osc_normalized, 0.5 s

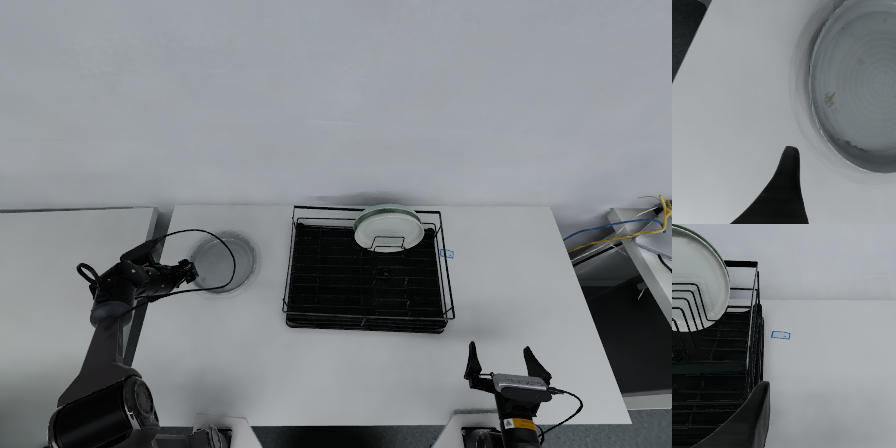R 180 -317 164, 96 -12 -27, -10 -99 7, 102. L 352 404 116, 37 -7 -93, 41 -88 23, 70. Camera 57 39 909, 50 -2 -87, 0 -100 2

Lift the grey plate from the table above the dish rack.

[0.000, 0.000, 0.000, 0.000, 0.000, 0.000, -0.99, 0.138, 0.064, -0.341, -0.313, 0.235, 0.112, 0.36]
